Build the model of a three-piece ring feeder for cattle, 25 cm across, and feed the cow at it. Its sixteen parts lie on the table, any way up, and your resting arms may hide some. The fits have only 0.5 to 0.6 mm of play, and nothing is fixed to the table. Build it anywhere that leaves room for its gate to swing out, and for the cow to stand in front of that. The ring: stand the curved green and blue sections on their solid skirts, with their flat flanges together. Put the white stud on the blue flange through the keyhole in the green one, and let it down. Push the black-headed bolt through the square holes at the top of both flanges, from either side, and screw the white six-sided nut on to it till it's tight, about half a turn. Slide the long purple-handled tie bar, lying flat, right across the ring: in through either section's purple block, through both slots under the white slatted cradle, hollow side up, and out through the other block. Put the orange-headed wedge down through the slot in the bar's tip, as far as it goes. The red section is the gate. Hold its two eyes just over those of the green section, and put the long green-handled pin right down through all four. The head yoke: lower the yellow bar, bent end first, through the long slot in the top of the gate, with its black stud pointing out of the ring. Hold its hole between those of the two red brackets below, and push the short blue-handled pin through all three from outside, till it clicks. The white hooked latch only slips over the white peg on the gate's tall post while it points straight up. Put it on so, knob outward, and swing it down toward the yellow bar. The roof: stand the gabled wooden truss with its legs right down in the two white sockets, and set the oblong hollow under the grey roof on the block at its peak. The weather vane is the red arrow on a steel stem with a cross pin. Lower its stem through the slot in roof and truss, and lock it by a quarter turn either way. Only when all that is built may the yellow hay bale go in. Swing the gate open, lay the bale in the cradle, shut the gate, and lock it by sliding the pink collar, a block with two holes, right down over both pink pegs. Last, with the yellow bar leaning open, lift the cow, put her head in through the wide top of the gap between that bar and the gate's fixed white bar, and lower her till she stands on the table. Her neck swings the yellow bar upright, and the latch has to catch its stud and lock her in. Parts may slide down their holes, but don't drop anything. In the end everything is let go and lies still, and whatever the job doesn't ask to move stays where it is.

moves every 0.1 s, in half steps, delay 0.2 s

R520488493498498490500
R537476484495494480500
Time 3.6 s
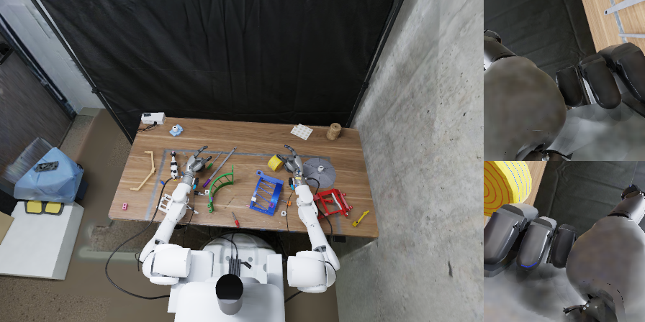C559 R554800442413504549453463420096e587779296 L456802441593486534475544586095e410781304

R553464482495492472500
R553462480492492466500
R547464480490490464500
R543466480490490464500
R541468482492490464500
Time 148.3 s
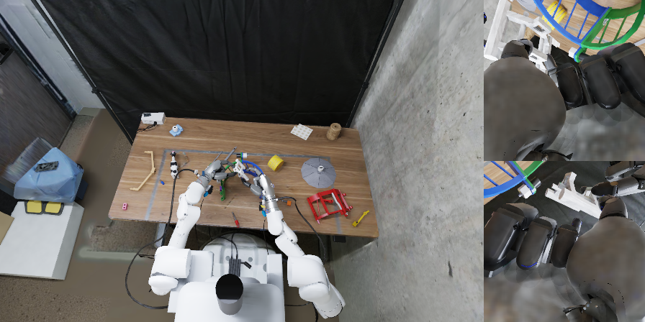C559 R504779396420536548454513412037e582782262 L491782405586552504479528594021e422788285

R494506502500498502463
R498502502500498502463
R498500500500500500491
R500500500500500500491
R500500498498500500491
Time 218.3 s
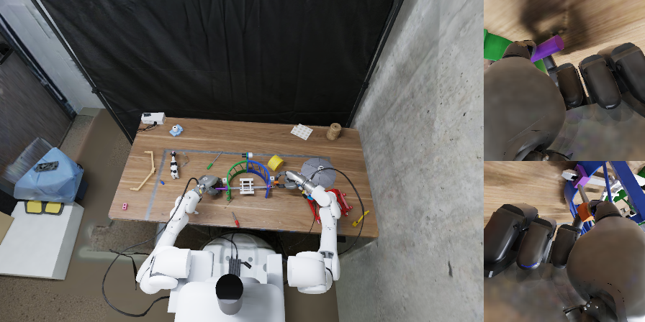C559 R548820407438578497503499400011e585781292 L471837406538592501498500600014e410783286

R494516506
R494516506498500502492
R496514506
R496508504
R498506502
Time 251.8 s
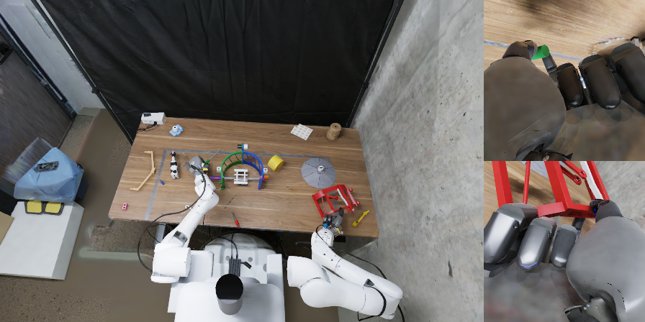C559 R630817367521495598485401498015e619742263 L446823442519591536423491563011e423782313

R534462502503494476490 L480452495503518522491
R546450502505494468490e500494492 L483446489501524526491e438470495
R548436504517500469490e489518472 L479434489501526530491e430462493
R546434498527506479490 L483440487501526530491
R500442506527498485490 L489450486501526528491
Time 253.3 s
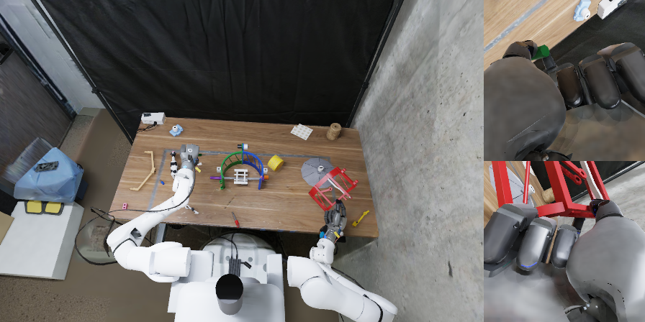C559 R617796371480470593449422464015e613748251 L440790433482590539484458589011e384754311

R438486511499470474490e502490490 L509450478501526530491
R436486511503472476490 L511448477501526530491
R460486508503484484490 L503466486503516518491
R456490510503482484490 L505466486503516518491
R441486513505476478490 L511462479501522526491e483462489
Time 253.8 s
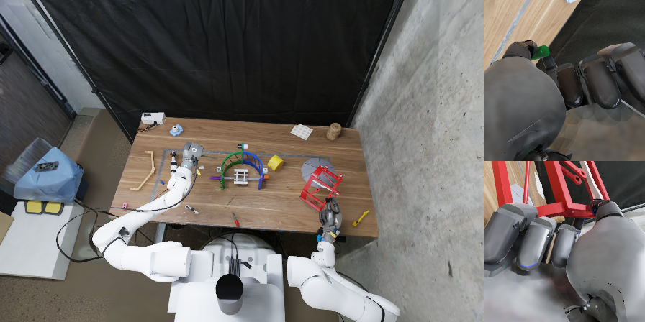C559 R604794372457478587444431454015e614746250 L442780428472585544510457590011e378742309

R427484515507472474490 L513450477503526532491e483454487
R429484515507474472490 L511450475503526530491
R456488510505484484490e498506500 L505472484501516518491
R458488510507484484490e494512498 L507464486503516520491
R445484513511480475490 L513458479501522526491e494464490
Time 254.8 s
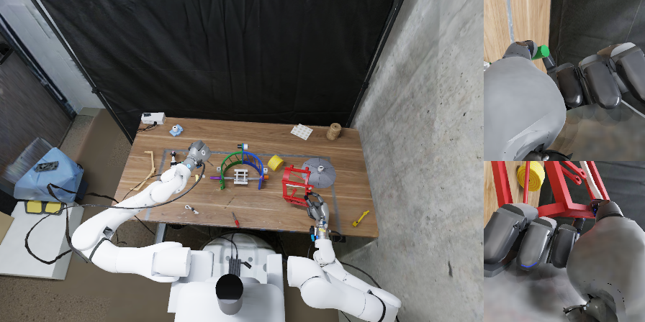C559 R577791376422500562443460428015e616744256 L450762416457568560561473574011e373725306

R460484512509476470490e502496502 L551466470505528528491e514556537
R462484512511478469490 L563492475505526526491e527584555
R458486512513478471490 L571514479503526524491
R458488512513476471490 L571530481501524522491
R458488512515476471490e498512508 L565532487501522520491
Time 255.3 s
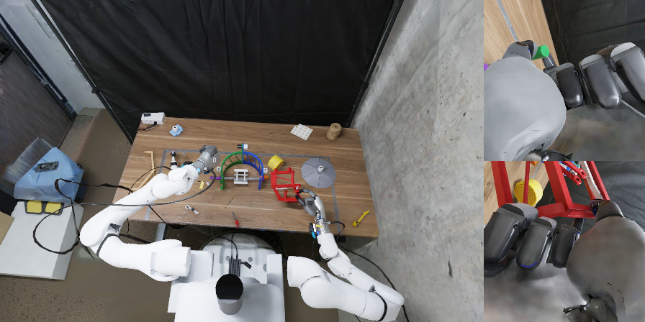C559 R566791378413519546451480415015e618742258 L461760409456555571581491558011e376732314

R464490512513476469490e496510502 L551536488501516514491
R475488513511480471490 L540538490500510508491
R477484513509482470490 L520526493
R470488509507480468490 L510514494
R464490508507478468490e504490502
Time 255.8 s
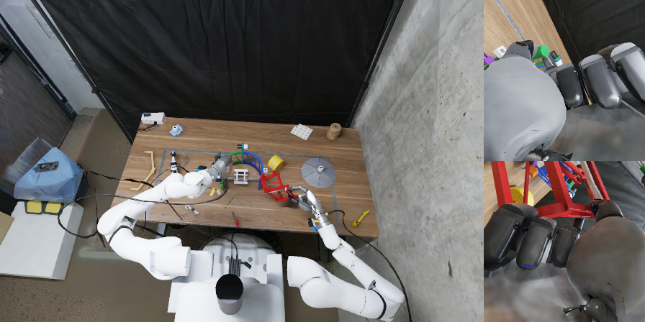C559 R558791379414540531465498406015e618742261 L472767407459550576588499548011e382740323

R462492506507478468490e498506492
R466486510509482470490
R469482513511480469490
R466492506509478468490e502498510
R468494505508480466490e498506502
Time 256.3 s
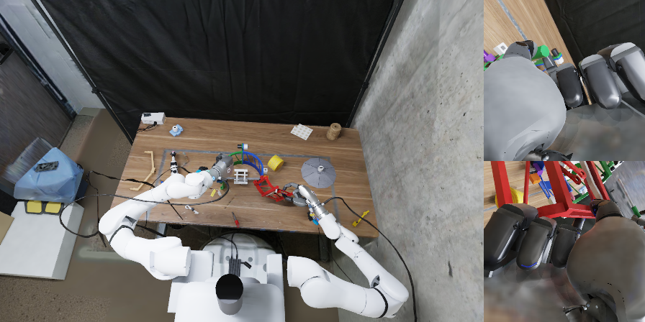C559 R550792380425563519483509402015e620738264 L472768407459550576588500548011e383741323

R470486511509482470490
R468482511511480469490
R464492508508486464490e500502506
R460494506506494462490e496512494
R458486508508496466490
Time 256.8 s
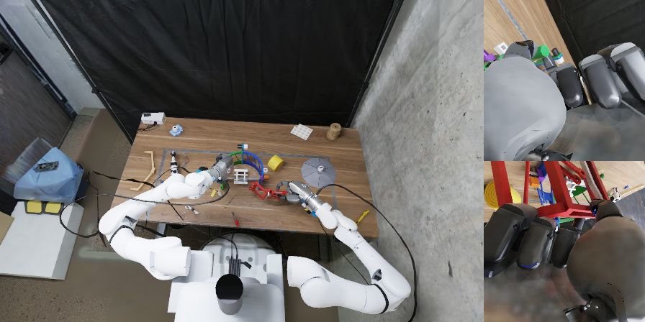C559 R543795381446583511503515401015e621736268 L472768407459550576588500548011e383741323

R458486506512494465490
R452496504511502475490e499512512
R440504503509508488490e493532512
R434508499504512504490
R436506499501514514490
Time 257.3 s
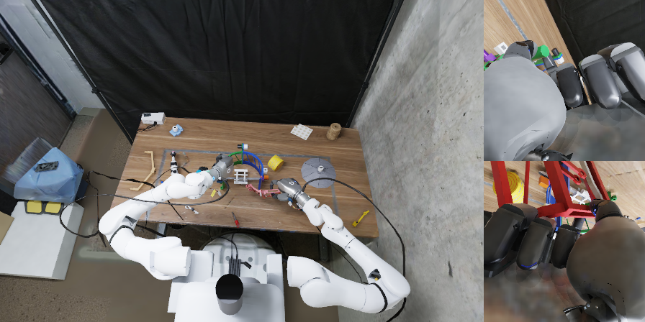C559 R535796383469593519504521402015e620739269 L472768407459550576588500548011e383741323

R432512501495514516490e473574513
R426514503493512516490e463588516
R430506505493508516490
R440504505495504512490
R452502506496502508490
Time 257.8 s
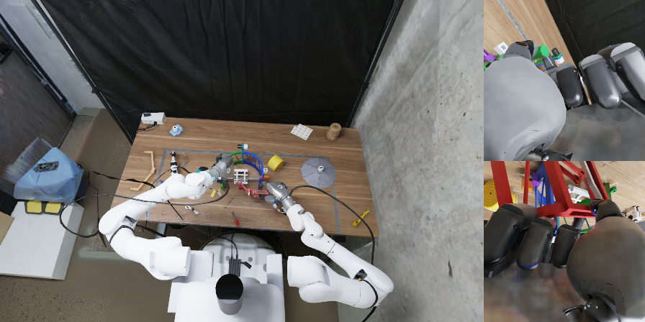C559 R521800384461590519489516402015e615753272 L472768407459550576588500548011e383741323

R460500504496502506490
R468498503496502504490
R474496503
R476494503500500504490
R480496503498500504490
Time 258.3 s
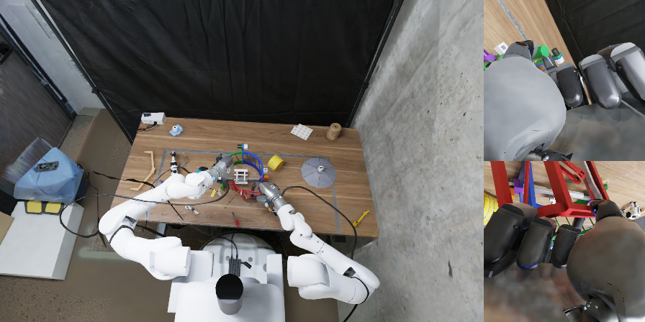C559 R513803385458589516485511402015e609762275 L472768407459550576588500548011e383741323

R482498503
R484498505500500502490
R484496505
R490496504
R496494504
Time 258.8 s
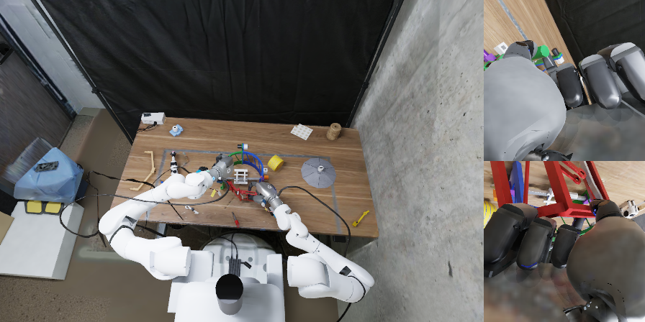C559 R509804385456588515484509402015e607765277 L472768407459550576588500548011e383741323

R498494504
R498494502
R498492502
R498492502
R498494502
R498494502
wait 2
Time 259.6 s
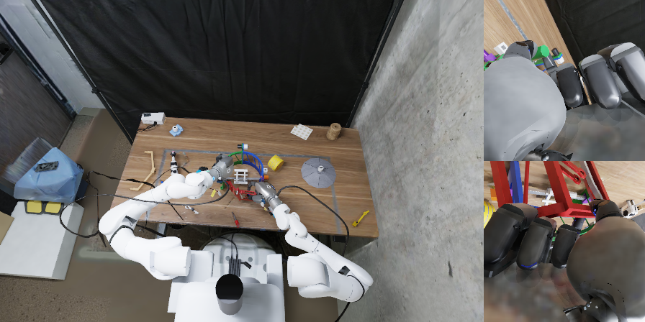C559 R508803385456588515484509402015e606766277 L472768407459550576588500548011e383741323

hold
hold
R482508503494502502490
R466514504492502504490
R460514502492500506490
R468514501492500504490
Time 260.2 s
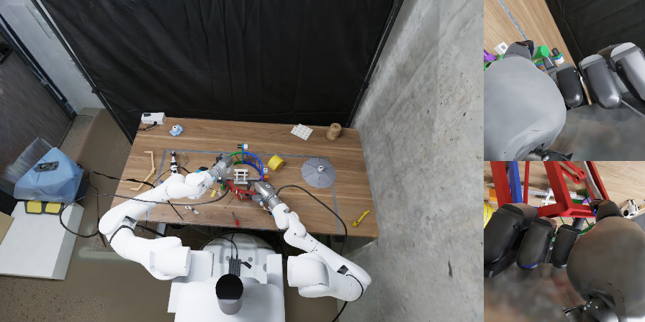C559 R505804386455588514483507402015e604768279 L472768407459550576588500548011e383741323

R482510503
R484510503
R488512501
R488516499496500502490
R488514501
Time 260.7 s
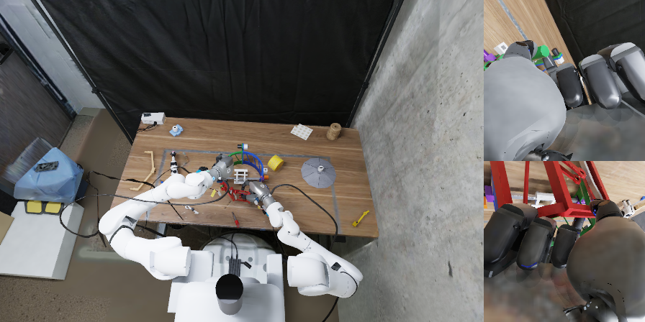C559 R500806386453588511483503401015e600772281 L472768407459550576588500548011e383741323

R488514503
R488512501498500502490
R492510500
R496504500
hold
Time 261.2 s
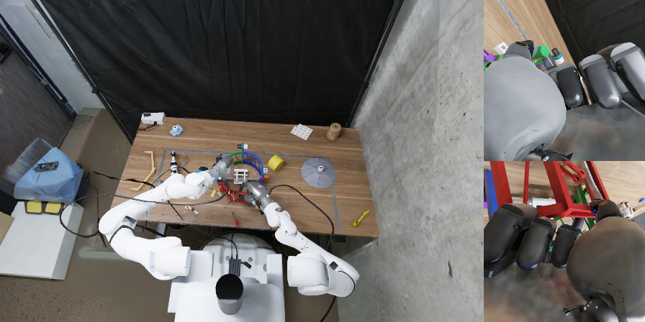C559 R498809386452587509483501401015e598774282 L472768407459550576588500548011e383741323

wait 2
R502502506
R505500514498500504490
R509500518
R511500520
R511502516500500502490
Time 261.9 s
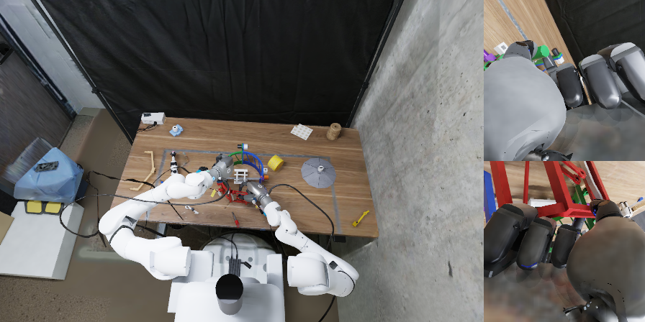C559 R498809388450586508483500401015e598774283 L472768407459550576588500548011e383741323

R506502510
R509502512
R511502514
R509500512
R504500506
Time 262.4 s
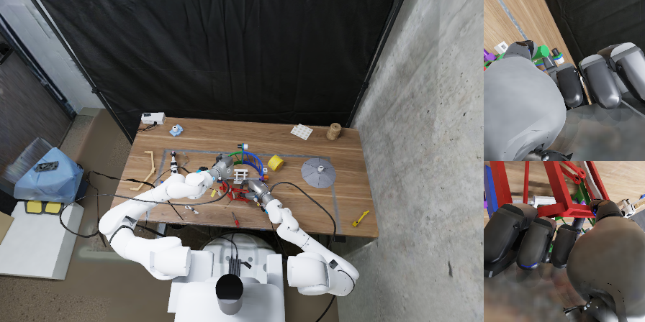C559 R500809391449586508484500401015e598774284 L472768407459550576588500548011e383741323

hold
hold
R500506500
R498510500502502500490
R498508500
R498506498
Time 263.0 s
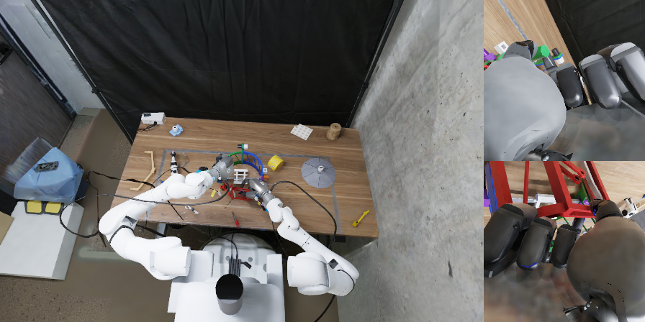C559 R500810392449586509483501401015e598774284 L472768407459550576588500548011e383741323

R500504498
R500504498
R500504498
R500504498
R500504498
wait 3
L498510500
L498518502
L498520500498502498491
L496518500
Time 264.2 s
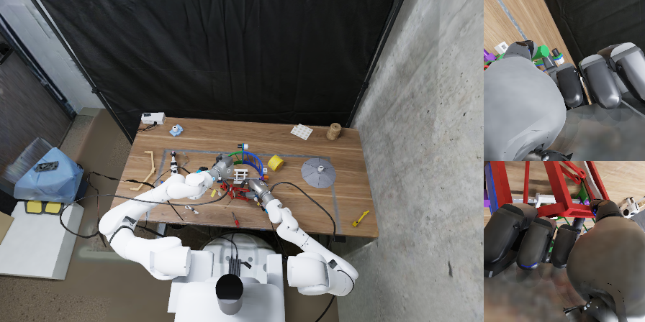C559 R500810392449586510482501402015e598774283 L472769407459550577588500548011e383741322

L492516502
L494514502
L496516502
L496514502
L496510502
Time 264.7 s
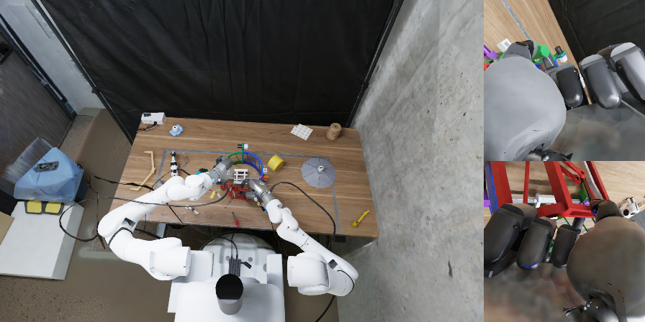C559 R500810392449586510482501402015e598774283 L472773407460550577588499547011e382742320

L496504502
L496502502
hold
hold
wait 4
L500506500500504498491
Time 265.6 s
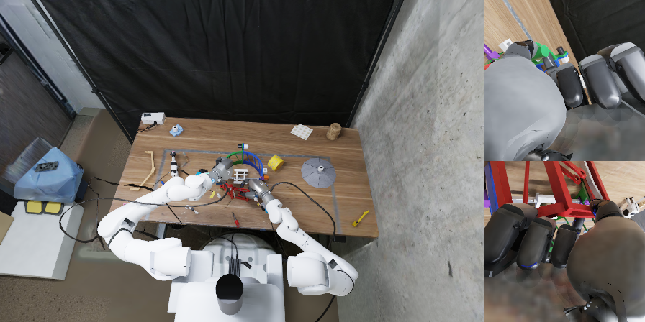C559 R500810392449586510483501402015e598774283 L472774407460551576588499547011e382742320

L502514502498506500491
L496522502
L500522500
L504518498
L502516498
L502516498
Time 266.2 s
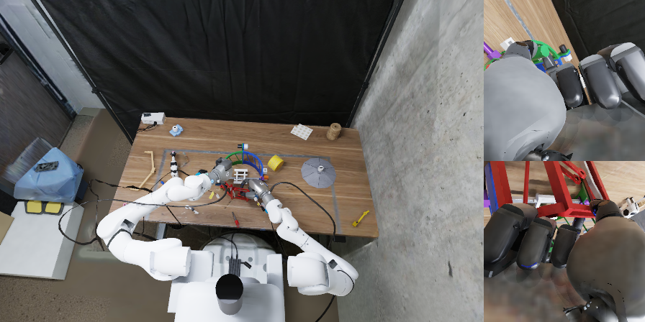C559 R500810392449586510483501402015e598774283 L472778408462551577589500545011e381743319

L502518498
L502518498
L502518498
L502512498
L502506498
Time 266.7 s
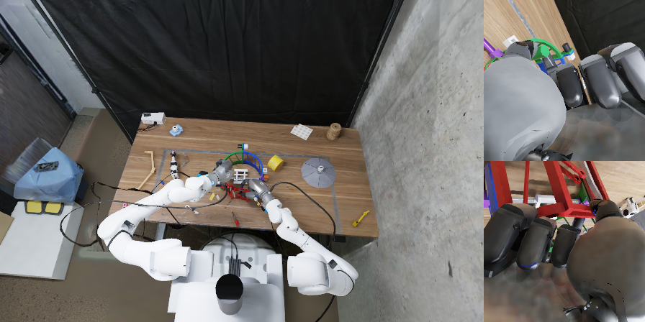C559 R500810392449586510483501402015e598774283 L472781408462551577589500545011e382744318

hold
hold
L502512498
L502522498500502500491
L500530498
L500530498500502502491
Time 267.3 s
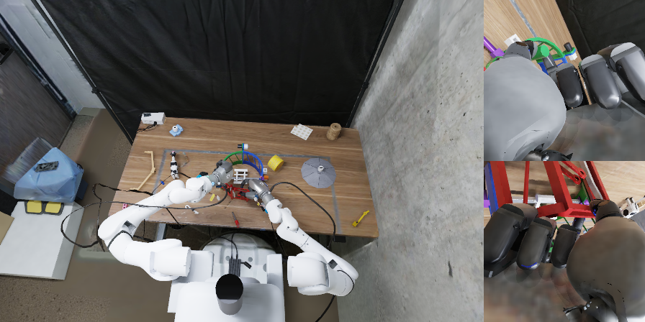C559 R500810392449586510483501402015e597774283 L472784408462551577590500544011e382745317

L500532498
L500532498
L500532498
L500530498
L500530498498500502491
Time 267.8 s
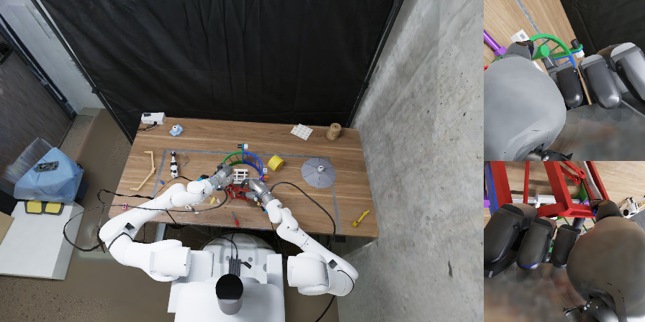C559 R500810392449586510483501402015e597774283 L472791407462550578590500543011e382747315

L500528498
L500520500
L500516500
L500516500500502502491
L500516500
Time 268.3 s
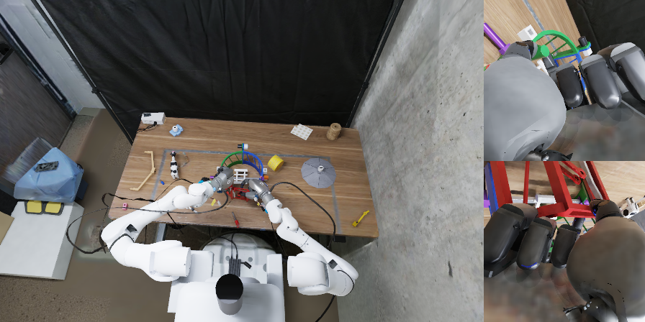C559 R500810392449586510483501402015e597774283 L472796407462550578590501543011e383750315

L498516498
L498520498
L498524496
L496524496
L496522494
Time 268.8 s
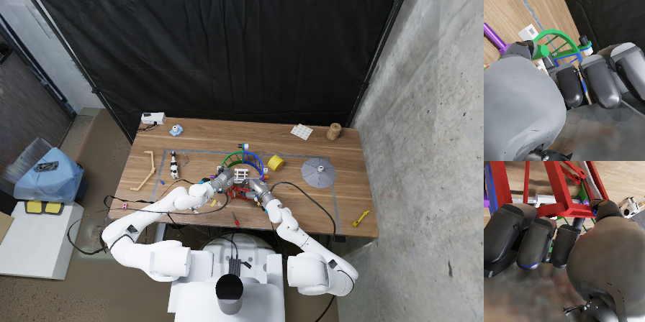C559 R500810392449586510482501402015e598774283 L473797408463548579591501542011e383750314

L496520494
L496518494
L496518494
L496518494
L496518494
L496518494
L496518494
L496518494
L496518494
L496518494
L496518494
L496518494
L498512492
L500504490
L502504492
L504502496
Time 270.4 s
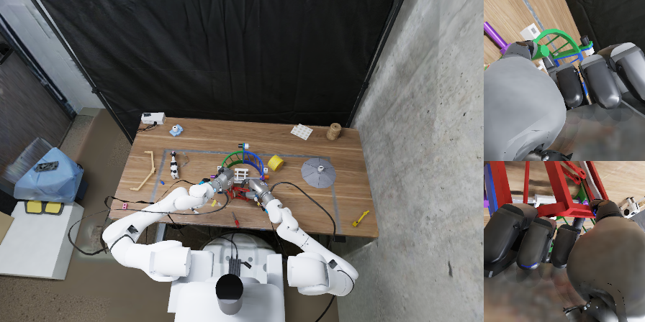C559 R500810392449586510483501402015e598774283 L472798408462549578590501543011e383751314

L506502498
L506502500
L506502502
L504502502
L502502502
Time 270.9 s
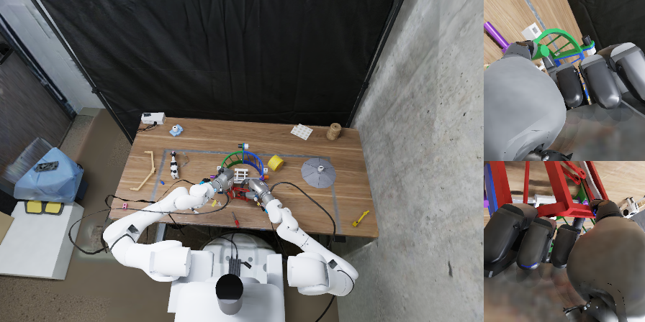C559 R500810392449586510483501402015e598774283 L472798408462549578590502543011e384751315

L500504502
L498504500
L496504498
L496502498
L496502496
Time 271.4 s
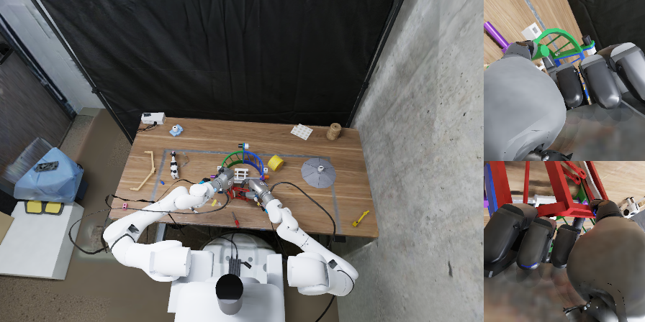C559 R500810392449586510483501402015e598774283 L472799408462550578591502542011e384751315

L496502494
L498502494
L500500496
L502500496
L502502498
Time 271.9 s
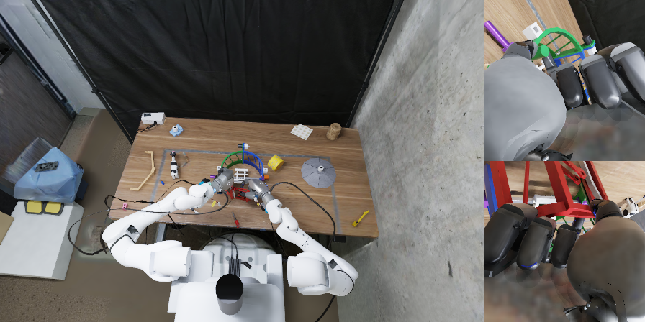C559 R500810392449586510483501401015e598774283 L472799408462550578590502543011e383751314

L502502500
L502500500
hold
hold
hold
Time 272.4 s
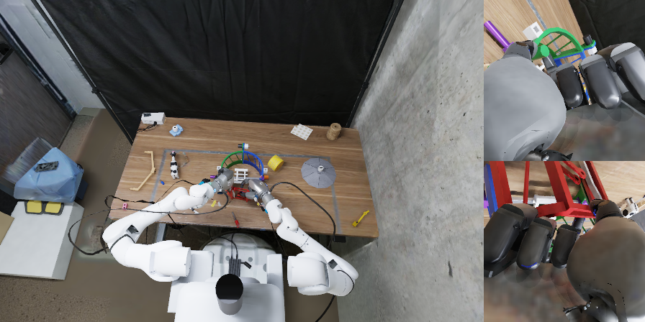C559 R500810392449586510483501401015e598774283 L472799408462550578590502543011e383751314

L502504500
L502508500
L502508500
L502506498
L502504498
L502504498
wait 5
L502510500
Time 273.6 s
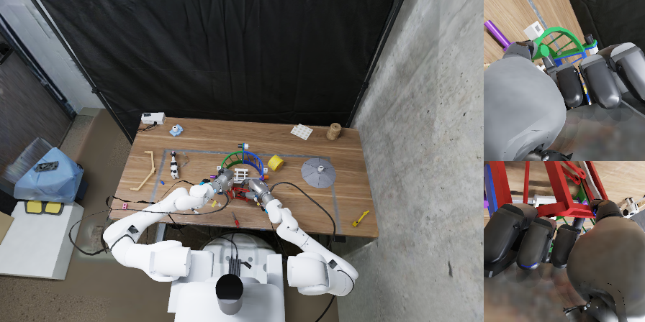C559 R500810392449586510483501402015e597774283 L472800408462549578590502543011e384752314

L502516502
L502516500
L502514500
L500516500498500500492
L500516502
L500518502
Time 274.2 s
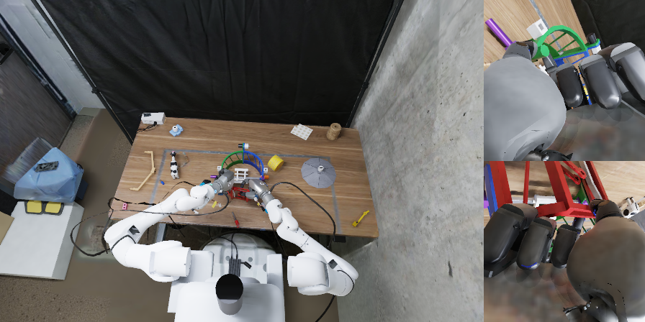C559 R500810392449586510482501402015e598774283 L472803408462549578590502543011e384753314

L500518500496500500492
L500514500
R498500496 L498512498
R496500496 L496512496
R496500496 L496512496
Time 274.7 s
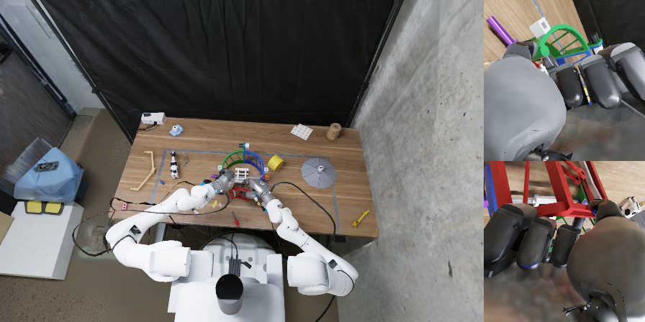C559 R500810392449586510482501402015e598774284 L473804409462550578590502543011e385754314

R498500496 L496512496
R498500496 L496512496
R498500496 L496512496
R498500496 L496512496
R498500496 L496512496
R496500496 L496512496
R496500496 L496512496
R498500496 L496512496
R498500496 L496512496
R500500504498492502490 L496512496498500502528
R504500510498486502490 L496512496498500502528
R506500510500490500490 L496512496498500502520
R513500517502494498490 L494500502
R515500521502492498490 L496498502
R517500523502492498490 L496498502
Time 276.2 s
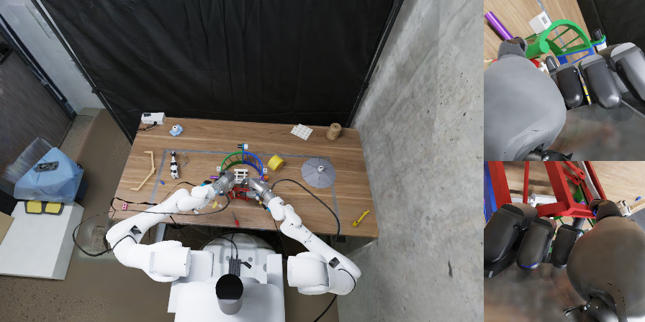C559 R500810392448585505491500400015e600772286 L473806408462551577591503542034e385754314

R517500525502492498490 L496500502
R517500527502492498490
R515500523
R515500517
R513500515
